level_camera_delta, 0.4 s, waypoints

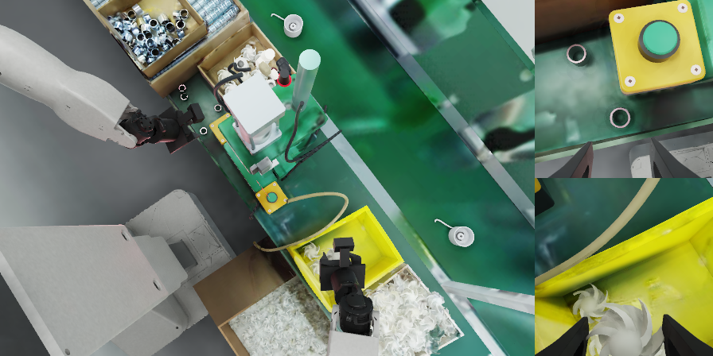R 164 989 -88, -4 87 49, 100 1 6, 51. L -210 1044 247, 46 86 21, 42 0 -91, 40. Camera 1117, -1 99 11, 100 1 0

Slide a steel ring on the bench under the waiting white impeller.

R500499500500500500459 L517555511499500501501
